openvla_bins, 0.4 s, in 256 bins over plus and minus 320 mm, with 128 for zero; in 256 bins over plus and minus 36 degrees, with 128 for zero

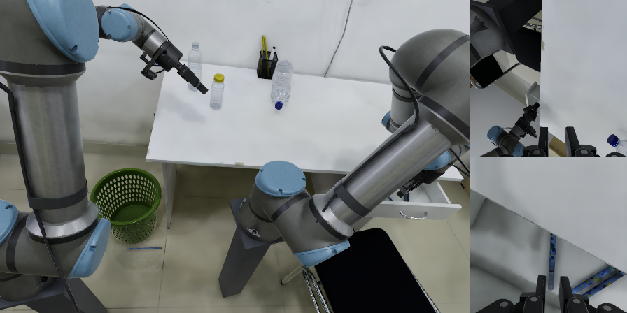R 633 139 1064, -16 64 75, 87 -27 41, 16. L -103 -217 910, 71 63 32, -18 -27 95, 19. Camera 1478, 15 -64 -76

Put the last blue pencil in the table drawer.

129 124 123 128 128 128 46 128 128 128 128 128 128 54
